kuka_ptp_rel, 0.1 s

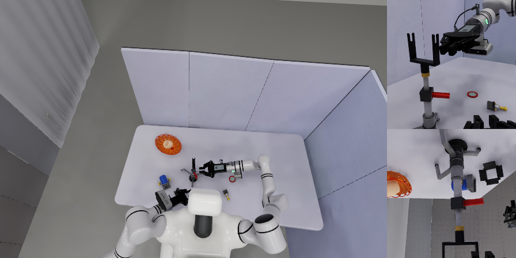R joints 35 107 -88 -51 -75 -89 261, 319 5 218, -8 96 -27, -100 -8 1, 14. L joints 36 -103 119 101 70 42 -68, 217 54 131, 56 -75 -34, -80 -59 -1, 17. Camera -119 42 1399, 50 1 -86, 6 -100 2

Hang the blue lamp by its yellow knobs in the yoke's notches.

R: PTP_REL {A1 -0.03, A2 -0.05, A3 -0.01, A4 -0.11, A5 0.08, A6 -0.03, A7 0.05}
R: GRIP(13.9)
L: GRIP(17.6)
